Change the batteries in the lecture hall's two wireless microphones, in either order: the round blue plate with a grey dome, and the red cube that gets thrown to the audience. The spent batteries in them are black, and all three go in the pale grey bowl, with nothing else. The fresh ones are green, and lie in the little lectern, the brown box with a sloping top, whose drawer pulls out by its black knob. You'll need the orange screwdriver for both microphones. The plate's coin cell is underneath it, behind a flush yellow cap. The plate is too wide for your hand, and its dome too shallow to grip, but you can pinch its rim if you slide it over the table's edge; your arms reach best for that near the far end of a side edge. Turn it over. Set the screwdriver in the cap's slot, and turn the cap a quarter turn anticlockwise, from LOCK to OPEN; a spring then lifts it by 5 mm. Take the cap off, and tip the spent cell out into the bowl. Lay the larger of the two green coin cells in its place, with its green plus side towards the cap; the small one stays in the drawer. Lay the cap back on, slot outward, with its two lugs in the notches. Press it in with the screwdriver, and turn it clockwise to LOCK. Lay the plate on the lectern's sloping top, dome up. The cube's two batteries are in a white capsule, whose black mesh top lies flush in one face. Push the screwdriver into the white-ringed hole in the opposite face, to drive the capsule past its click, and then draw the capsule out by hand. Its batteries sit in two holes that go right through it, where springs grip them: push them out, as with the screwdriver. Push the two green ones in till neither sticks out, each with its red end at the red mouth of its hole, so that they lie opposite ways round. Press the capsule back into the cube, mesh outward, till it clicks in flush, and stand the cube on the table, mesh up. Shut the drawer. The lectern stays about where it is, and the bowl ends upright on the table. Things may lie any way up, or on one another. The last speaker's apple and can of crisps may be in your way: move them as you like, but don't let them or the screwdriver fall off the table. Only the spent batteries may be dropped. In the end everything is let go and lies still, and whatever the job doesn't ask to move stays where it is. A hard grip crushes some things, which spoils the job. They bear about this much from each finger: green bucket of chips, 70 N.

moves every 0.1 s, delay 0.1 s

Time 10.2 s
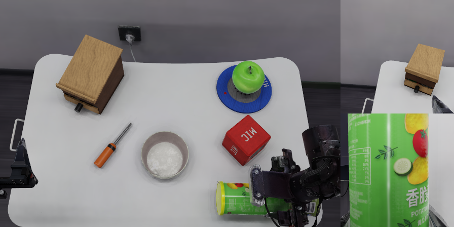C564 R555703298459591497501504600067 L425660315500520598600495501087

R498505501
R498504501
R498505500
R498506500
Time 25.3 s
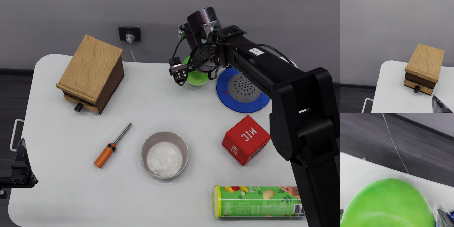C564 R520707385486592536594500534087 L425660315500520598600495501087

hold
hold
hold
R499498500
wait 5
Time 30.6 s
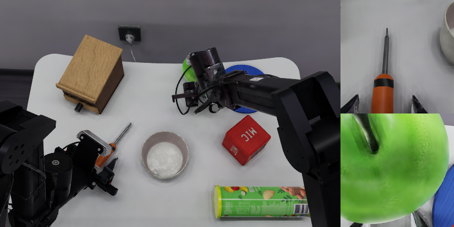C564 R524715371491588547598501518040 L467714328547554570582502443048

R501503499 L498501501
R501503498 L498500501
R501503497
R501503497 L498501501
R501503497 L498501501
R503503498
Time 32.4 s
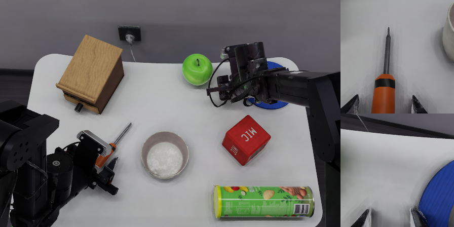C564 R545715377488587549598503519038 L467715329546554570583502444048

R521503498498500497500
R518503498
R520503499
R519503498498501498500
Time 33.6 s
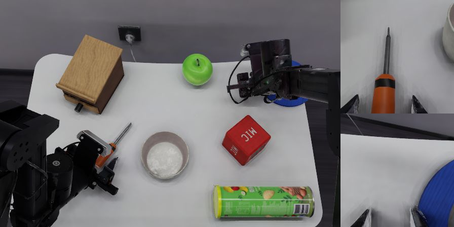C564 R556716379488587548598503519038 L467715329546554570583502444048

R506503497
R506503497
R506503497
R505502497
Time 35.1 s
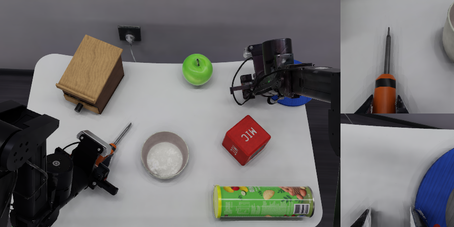C564 R559715376492589545598500517039 L467715329546554570583502444020

R492462504509501519500 L500499500500500500480
R493468503510501522500 L500500500500500500480
R494472502511501524500
R494470504512501524500
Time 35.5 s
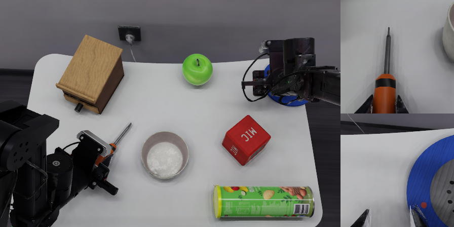C564 R562706374480584550598517512039 L467715329546554570583502444020

R494468504513501524500
R496468503513500524500
R501470496512500524500
R506471489511500524500
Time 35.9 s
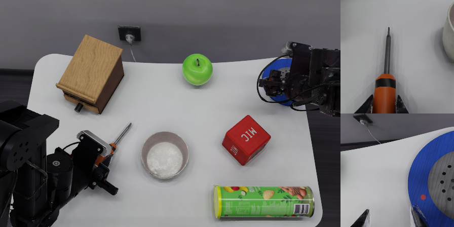C564 R566700370461570559590544507039 L467715329546554570583502444020

R510472484511500524500
R512472483511500524500
R512471482511499524500
R512471481512499523500
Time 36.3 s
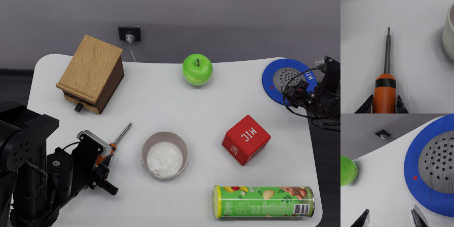C564 R574697363450556566577564503039 L467715329546554570583502444020

R513472480512499523500
R514472479511498522500
R514477483510498522500
R513485485509497522500
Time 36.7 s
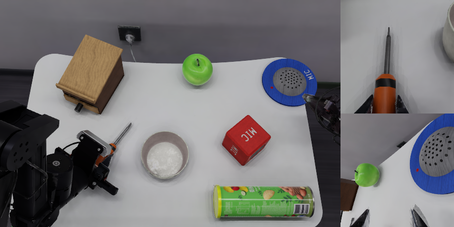C564 R583692354442536573556583504039 L467715329546554570583502444020

R511499498506495520500
R509509510503493517500
R504509513502493513500
R503510513501493513500
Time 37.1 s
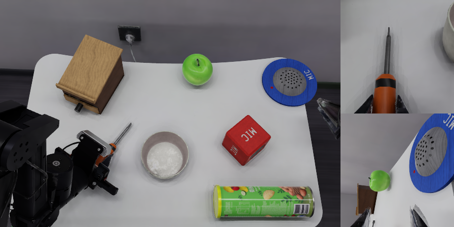C564 R591697354437521574535594503039 L467715329546554570583502444020

R505514515501493513500
R506517516500493513500
R504515515500492512500
R503511512501492511500
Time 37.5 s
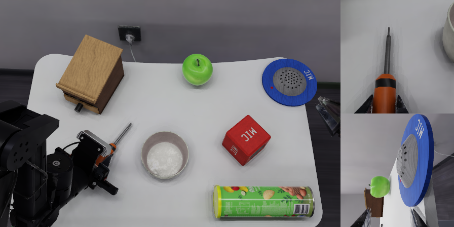C564 R595707361432514572519598499039 L467715329546554570583502444020

R501508509501493509500
R499504506502493507500
R498501506502494505500
R496498503502494503500
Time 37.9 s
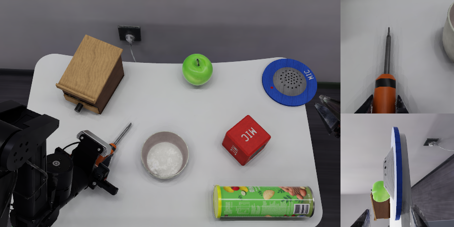C564 R599714366430508571507600496039 L467715329546554570583502444020

R495497502503494502500
R495497501503494502500
R495498501503494502500
R496498501503494502500
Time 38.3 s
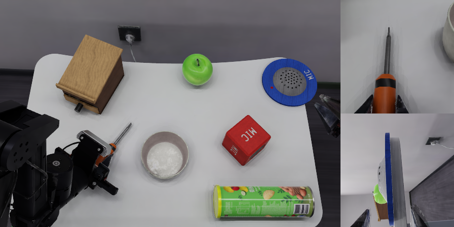C564 R600716367429505570502600494039 L467715329546554570583502444020

R496498501503494501500
R495498501502494501500
R494495500503494500500
R493494498503495499500
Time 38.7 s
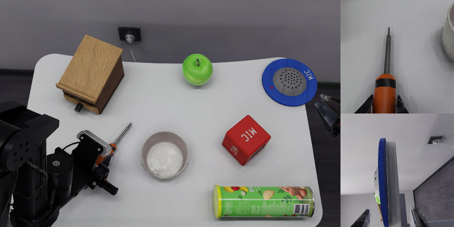C564 R601718369428503570498600493039 L467715329546554570583502444020

R492493498504495498500
R493493498504495498500
R493493499504495498500
R493494498503495498500
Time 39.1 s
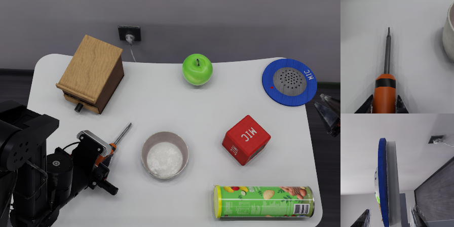C564 R601718368428503569498600494039 L467715329546554570583502444020

R494496499502496498500
R496496500502497499500
R499496501
R500497500
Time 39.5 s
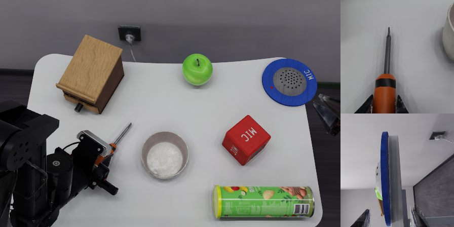C564 R599716368426502567499600496039 L467715329546554570583502444020

hold
hold
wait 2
R499499503
R497497506
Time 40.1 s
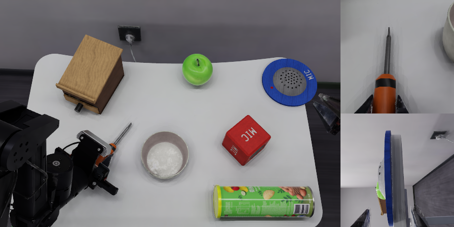C564 R599716368425502566499600497039 L467715329546554570583502444020

R494496511
R492494515499501500500
R495494512
R496496510
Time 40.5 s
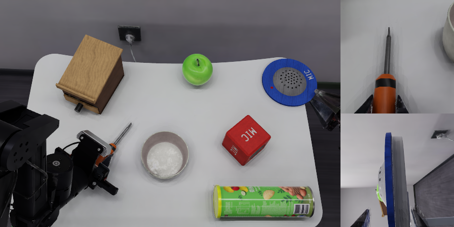C564 R596715371425502566499600495039 L467715329546554570583502444020

R496498509
R496498509
R495498508
R496499507
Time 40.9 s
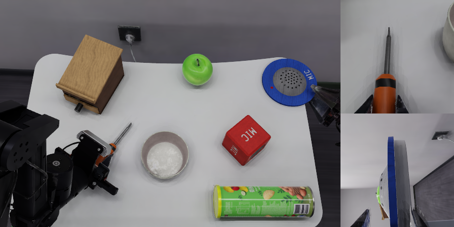C564 R594715374425502566499600495039 L467715329546554570583502444020

R496499506
R496499506
R498500505
R500500504
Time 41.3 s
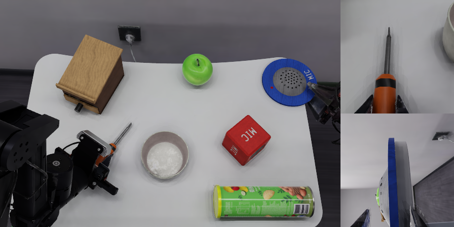C564 R592714376425502566499600495039 L467715329546554570583502444020

R501500502
R500500501500501500461
R500501501500501500461
R501500501500501500476
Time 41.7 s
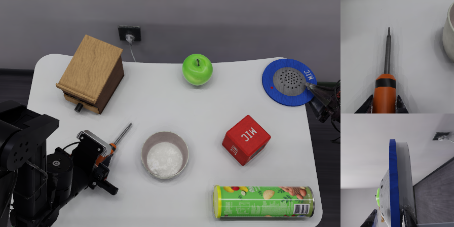C564 R592714376425502566499600496017 L467715329546554570583502444020

R501500501500501500491
R501501501500501500491
R500501500500501500491
hold
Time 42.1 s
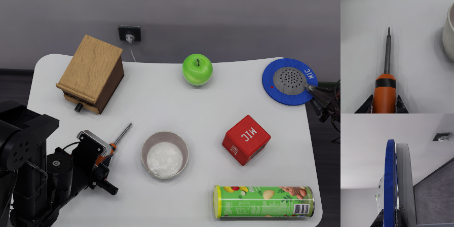C564 R592714376425502566500600496009 L467715329546554570583502444020

hold
hold
hold
R500491500 L500490500
R500481500 L500481500
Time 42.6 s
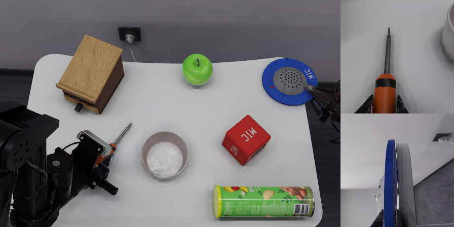C564 R592714376426502567500600496009 L467715329546554570583502444020

R497467498496500500491 L501472499502503502490
R495455497493499499491 L501470497503505506490
R491457494489500498491 L503477493505510510490
R487466490484501499491 L504486491507513514490
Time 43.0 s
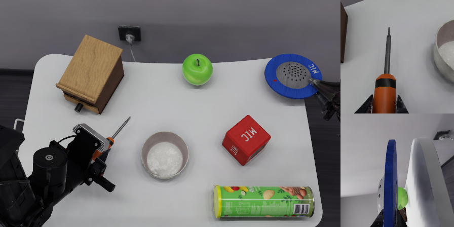C564 R591703375428509569498599486009 L467704328547553571581507441020

R484472487481500500491 L504490490508514516490
R484472486481500500491 L505488491509514516490
R484470486481500500491 L504488492510514516490
R483470485481500501491 L504489492510514516490
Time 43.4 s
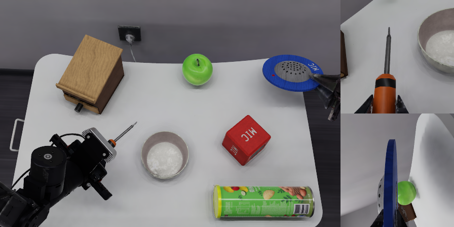C564 R587693371431528567499592460009 L468698325548555568567527431020

R483469485481500502491 L504489492510514515490
R483468485481500502491 L504488492509514515490
R483466486481500502491 L504487492509514516490
R482465485481501503491 L504488492510514516490
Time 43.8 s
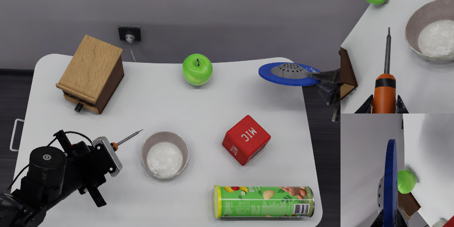C564 R582683366434547558498577436009 L470694322550556566547546425020

R482465485480501504491 L504488492510514516490
R482465485480502504491 L504487493510514515490
R476471482480502504491 L504486493510514515490
R469476478480502504491 L504487493510514515490
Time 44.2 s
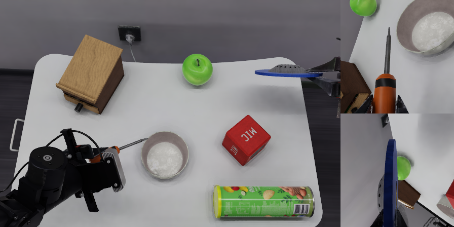C564 R576673361436561546496557418009 L471689319550558564523562425020

R465483477481502504491 L504488494509513514490
R464487478483502504491 L503489494508512513490
R469490482487502504491 L503490495507509511490
R469491481487503505491 L503490496507509510490
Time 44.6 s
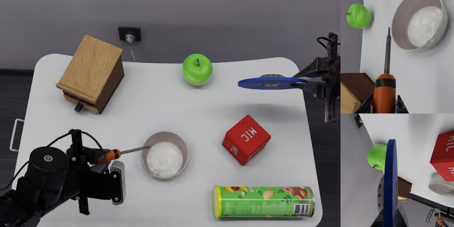C564 R565670353437571531494536407009 L472685316550560562500572430020

R467491479486503505491 L504489496507510511490
R468491481487503504491 L504489497507509510490
R467491481487503504491 L503489496507509510490
R467492479486503504491 L503488496507510510490
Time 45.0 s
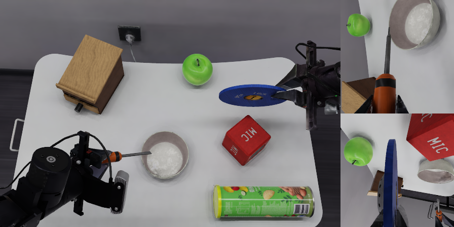C564 R554669345438576521491519402009 L472682314549562561483576437020

R469491480486502505491 L504488496506509509490
R468491480486503505491 L504489496507509510490
R467491479485503504491 L503489495507510511490
R468490481486503504491 L503489496507509509490
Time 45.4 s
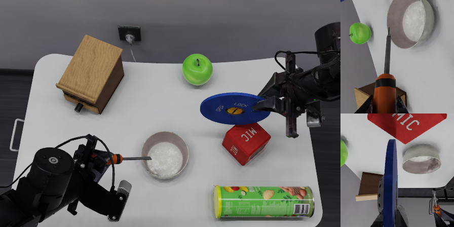C564 R543669338438578509488501401009 L473679312548564560466577446020

R468491480485503504491 L503488496507509509490
R467491480485504504491 L503488496507510510490
R468491480486503504491 L503488497507509509490
R468491480485503505492 L503488496507509510490
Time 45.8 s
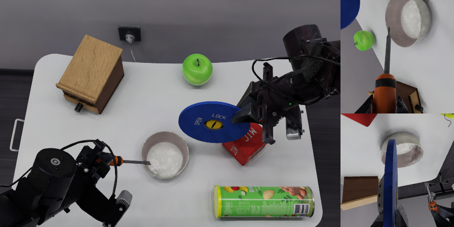C564 R532669331439579497484484403009 L474675311547565560451575457020

R466491479483503505492 L504487495508510511490
R468491480484503505492 L503488496507509509490
R471495481482504505492 L503488495508510511490
R472500483479504505491 L504485494509512513490
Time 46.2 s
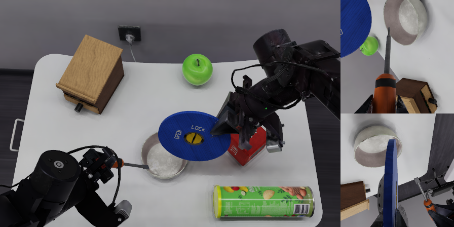C564 R521669323439578484480466408009 L475672308545566559435570471020

R476506485476504505492 L504483494510513514490
R480507487476504506492 L503484494510514515490
R483508488476504505492 L502484493510514515490
R483507488476504505492 L503484493510514515490
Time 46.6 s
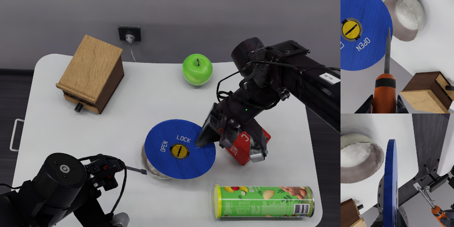C564 R515675320439573469476446420009 L476667306544568559421561489020

R482506488475505506492 L503484493510513515490
R483506488475505506492 L503484493510513515490
R482506488475505505492 L502485494510513515490
R482506489474505505492 L502485494510513515490
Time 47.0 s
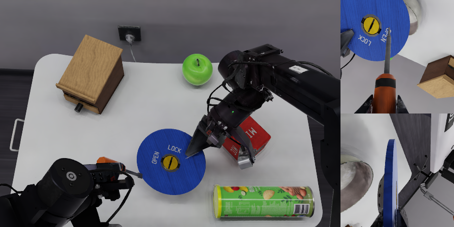C564 R511682317437562453473426438009 L478661304542569560411545510020

R483505489474506505492 L502485494511513515490
R483504489474506505492 L502484493511514515490
R483503490474506504492 L503491495509512513490
R483503491474506504492 L504498497507510512490
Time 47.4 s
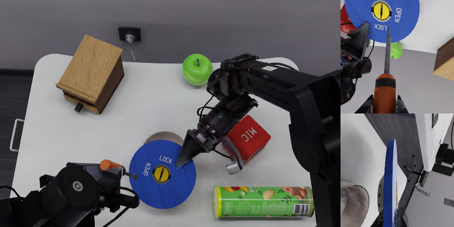C564 R507690314435548441471413461009 L479656301540569561408527530020

R487498494480506504492 L504508501505505507490
R490493496486505504492 L504510503503502503490
R492489499490505504492 L505511503
R493489499491504503492 L505508503
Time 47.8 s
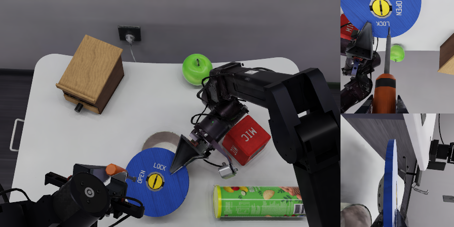C564 R504694311433536435471407478009 L481661301538570561409517537020

R493490499492504503492 L504506503
R494489499493504503492 L503502503
R494489500494504503492 L502502502
R495488500494504503492 L502503502
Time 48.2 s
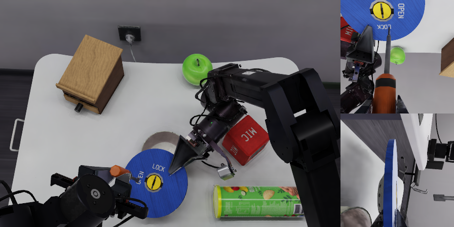C564 R503694311433535434471406480009 L482663301538569561409517538020

R495488500494504503492 L503505502
R495488500495504503492 L503504502
R495488501495504503492 L502502502
R496491501496503502492 L502499502
